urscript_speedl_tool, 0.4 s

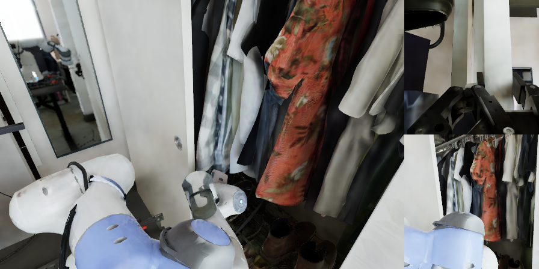R -47 758 753, -51 52 68, -80 0 -59, 34. Camera 737, 0 54 84, 100 0 0

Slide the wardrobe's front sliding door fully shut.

speedl(in_tool([0.061, 0.002, -0.097, 0.01, 0.00, 0.00]), a=5)
rq_move(255)
